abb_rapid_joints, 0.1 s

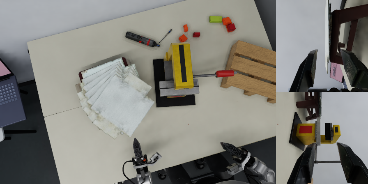R joints 29 -13 -14 -47 -54 -44 16, 194 -74 164, 76 65 1, -2 0 100, 35. L joints 15 50 13 -23 38 3 1, 305 281 162, 100 -3 0, 0 -1 -100, 39. Camera 350 260 1261, 14 -4 -99, -26 -97 0
T_ROB_R: MoveAbsJ [29.2,-13.4,-14.5,-46.7,-54.1,-44.1,16.0], vmax, fine, tool0;
T_ROB_R: g_MoveTo 35.2;
T_ROB_L: MoveAbsJ [15.3,49.8,12.7,-23.0,38.0,3.0,1.3], vmax, fine, tool0;
T_ROB_L: g_MoveTo 39.4;

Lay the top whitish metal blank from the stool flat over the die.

T_ROB_R: MoveAbsJ [29.2,-13.4,-14.5,-46.7,-54.1,-44.1,16.1], vmax, fine, tool0;
T_ROB_R: g_MoveTo 34.2;
T_ROB_L: MoveAbsJ [10.6,50.2,10.3,-20.2,38.3,3.7,0.3], vmax, fine, tool0;
T_ROB_L: g_MoveTo 38.7;
